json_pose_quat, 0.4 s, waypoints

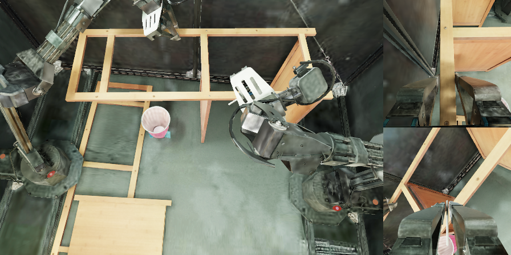R 143 -141 414, 76 -5 -65, -52 -63 -57, 4. L 359 54 337, 5 -63 -77, -100 -9 1, 19. Camera -155 -27 890, 38 2 -93, 9 -100 1
{"right": {"position": [0.143, -0.141, 0.414], "rotation": [0.159, -0.815, 0.398, -0.390], "gripper": 0.004}, "left": {"position": [0.359, 0.054, 0.337], "rotation": [0.228, 0.696, -0.634, 0.247], "gripper": 0.019}}

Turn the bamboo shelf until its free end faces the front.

{"right": {"position": [0.092, -0.068, 0.385], "rotation": [0.171, -0.823, 0.182, -0.511], "gripper": 0.000}, "left": {"gripper": 0.000}}
